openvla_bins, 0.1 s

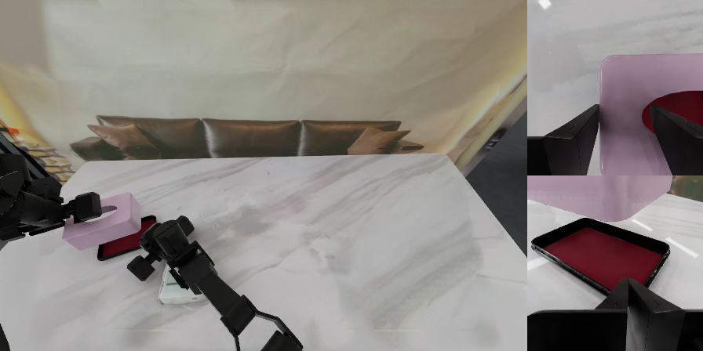R -333 192 651, -78 -9 61, 53 -60 60, 0. L -499 119 568, -17 35 92, 93 -26 27, 40. Camera 617, -1 -71 -70

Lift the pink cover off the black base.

128 128 128 128 128 128 0 126 128 124 129 128 128 99
